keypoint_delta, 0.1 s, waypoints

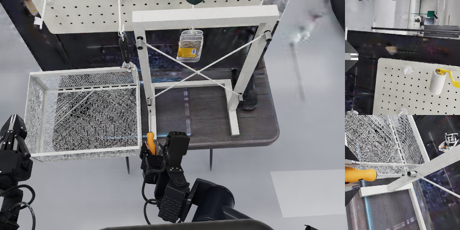R -58 783 246, -29 59 75, 93 37 6, 28. L -334 585 241, -4 9 100, 100 -9 5, 0. Camera 925, 0 91 41, 100 0 0

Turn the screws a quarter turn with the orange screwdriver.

R498498509525509502472488498 L500499500499500500499500500
